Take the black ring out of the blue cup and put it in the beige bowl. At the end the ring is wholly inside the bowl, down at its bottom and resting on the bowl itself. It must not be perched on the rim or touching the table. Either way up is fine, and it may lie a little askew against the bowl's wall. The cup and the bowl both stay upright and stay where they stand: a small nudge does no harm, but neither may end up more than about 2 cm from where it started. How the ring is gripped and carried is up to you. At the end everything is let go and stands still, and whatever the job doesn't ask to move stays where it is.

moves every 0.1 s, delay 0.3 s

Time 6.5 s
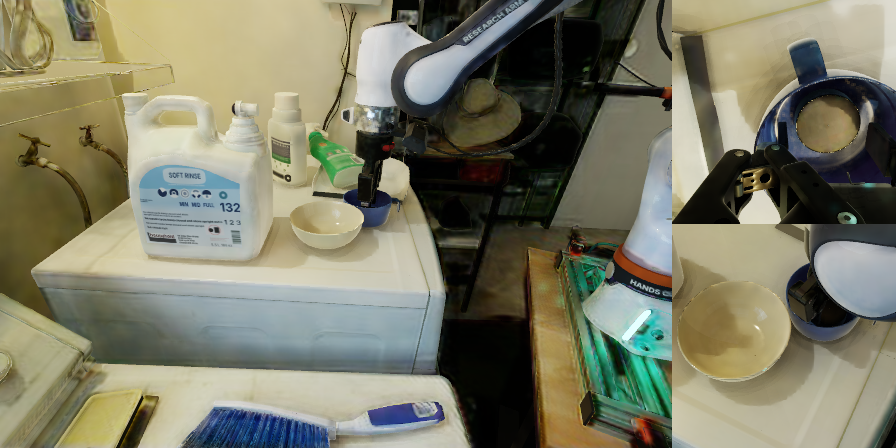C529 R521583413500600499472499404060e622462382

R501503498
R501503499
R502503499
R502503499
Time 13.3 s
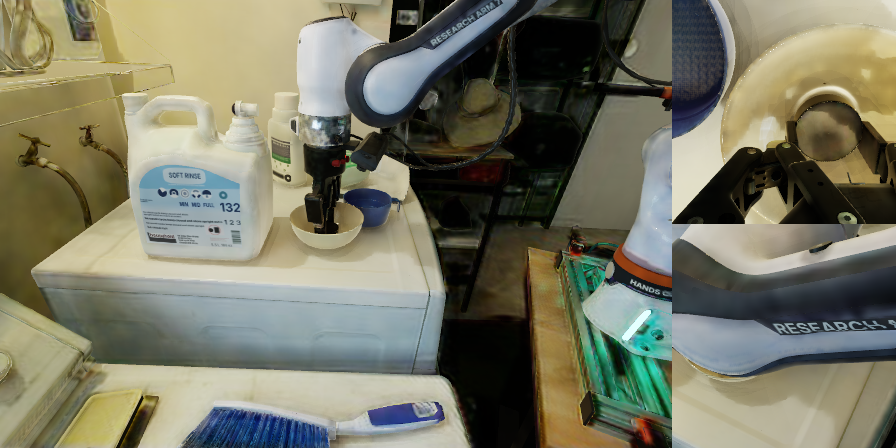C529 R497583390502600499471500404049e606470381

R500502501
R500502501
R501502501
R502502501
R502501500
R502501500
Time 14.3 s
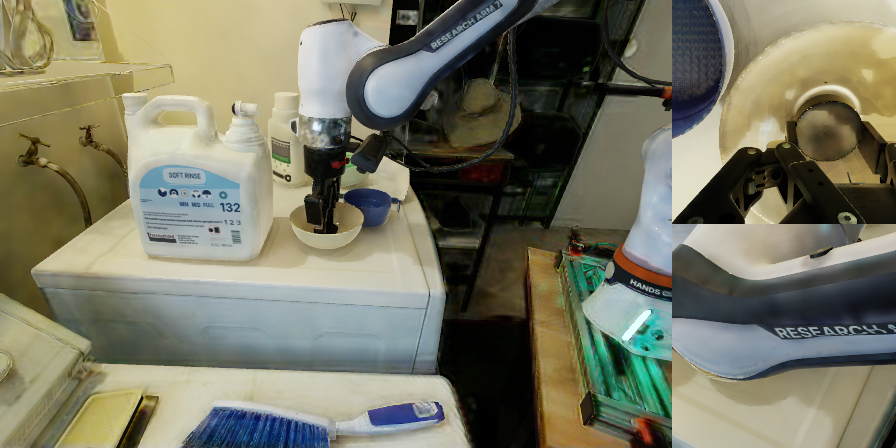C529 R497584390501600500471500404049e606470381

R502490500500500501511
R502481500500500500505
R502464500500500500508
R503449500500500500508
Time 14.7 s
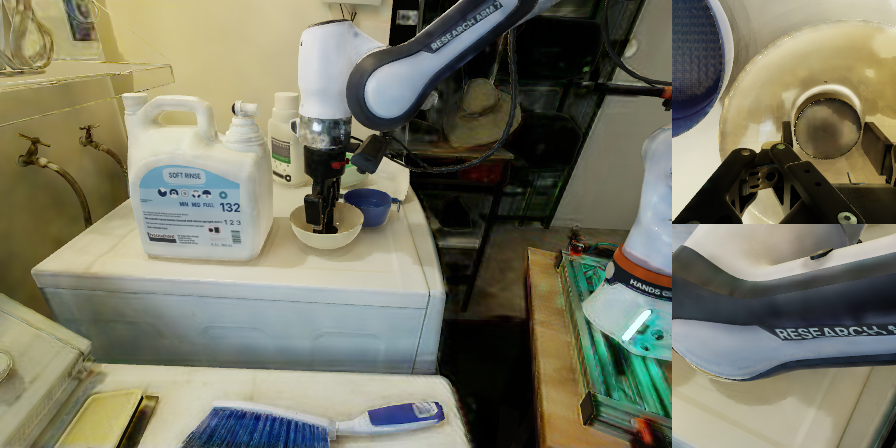C529 R497584390501600500471500404057e606469381

R504442499500500499520
R505442499499500499514
R506453498499500499517
R505465497498500499508
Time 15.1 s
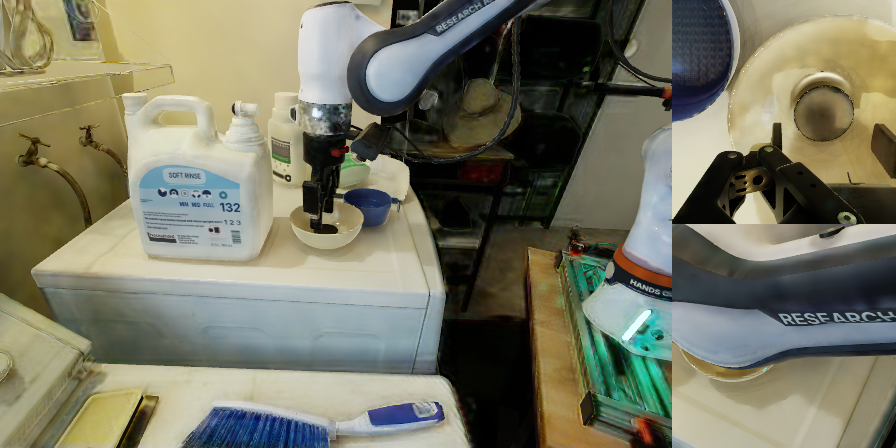C529 R496576390499600501471500404069e608468380

R505478496498499498506
R505486496498499498500
R504491496498499498500
R504494496498499498500
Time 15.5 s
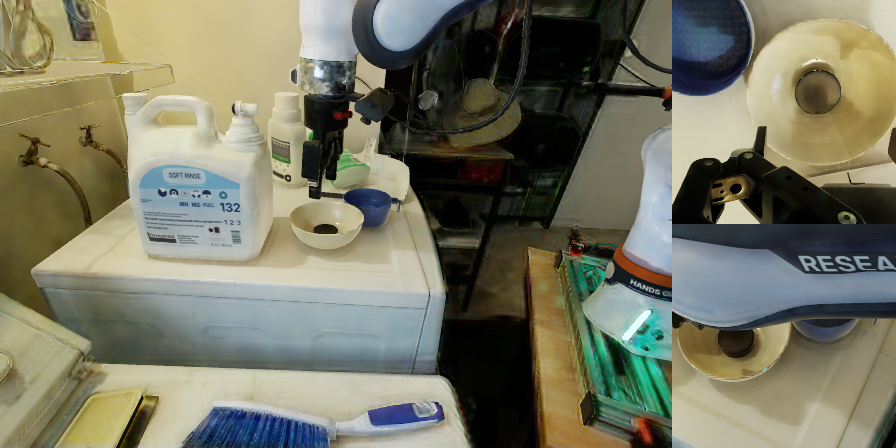C529 R496563391498600502471501404087e613465379

R504494496498499498500
R504494496498499498500
R503494496498499498500
R503494496
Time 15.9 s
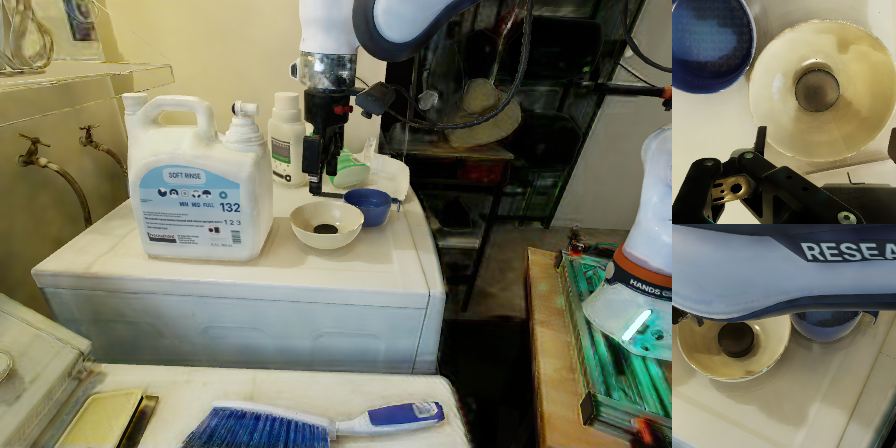C529 R496561391499600502471502404087e613465379

R503495496
R503495496
R503495496
R503495496
R503495497
R502496497
R501497497
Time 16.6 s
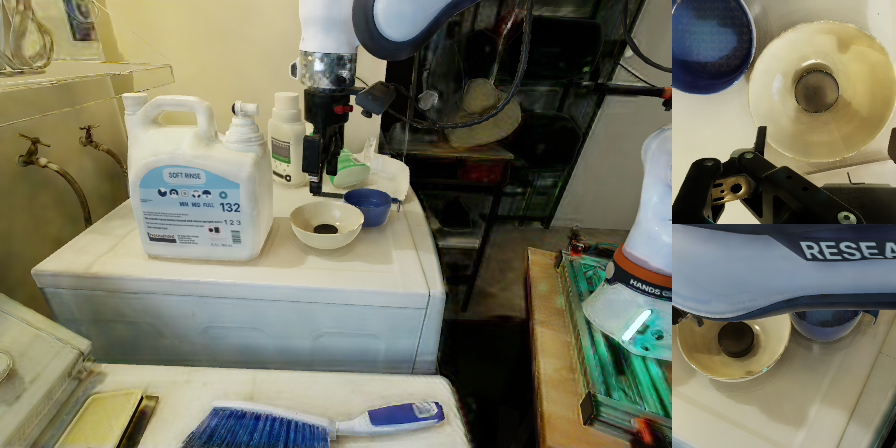C529 R497561391499600502471502404087e613465379

R501498497
R501499497
R501499497
R501499497
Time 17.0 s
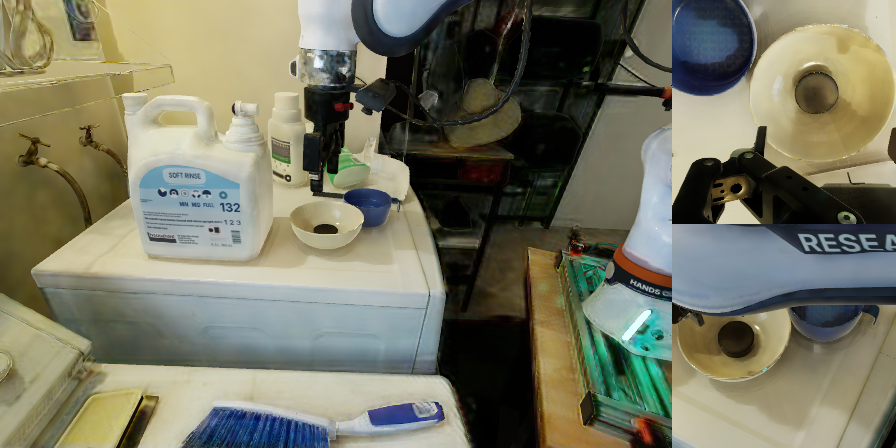C529 R497560390500600502471502404087e613465379

R501499497
R501499497
R500499498
hold
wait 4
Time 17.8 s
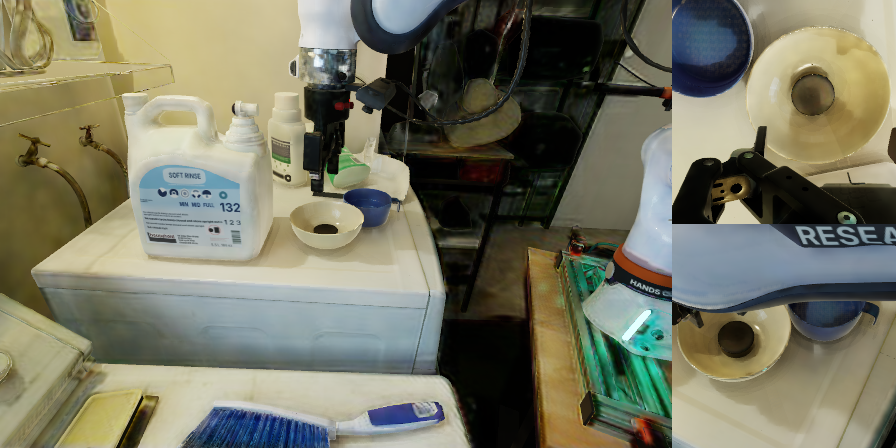C529 R497560390501600501471501404087e613465379

hold
hold
hold
hold
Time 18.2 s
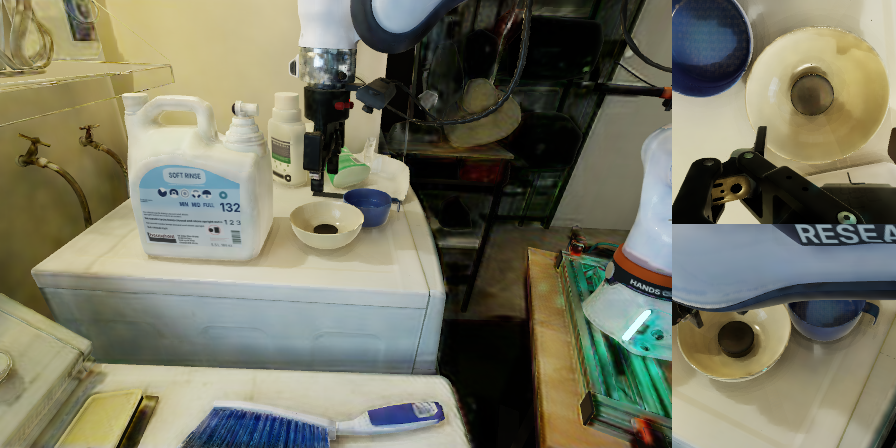C529 R497560390501600500472500404087e613465379

hold
hold
hold
hold
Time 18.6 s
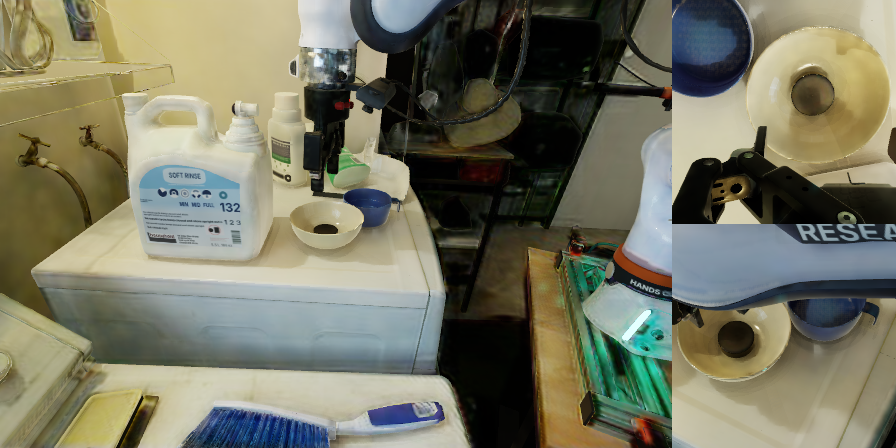C529 R497560390501600500472500404087e613465379

hold
hold
hold
hold
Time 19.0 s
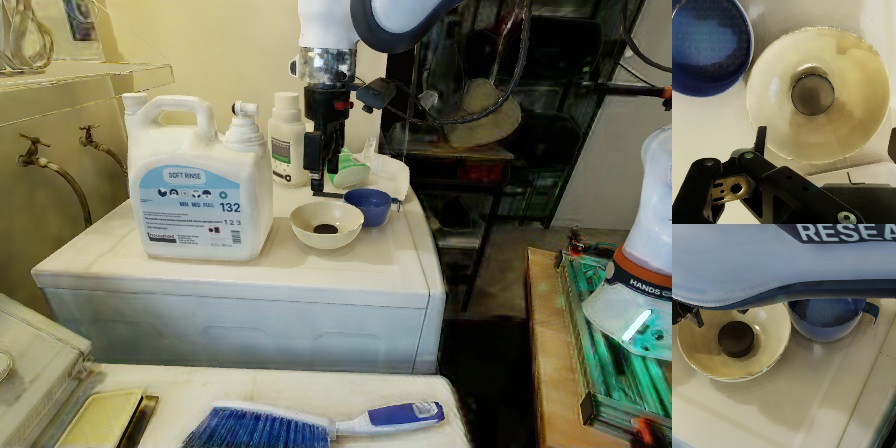C529 R497560390501600500472500404087e613465379

done
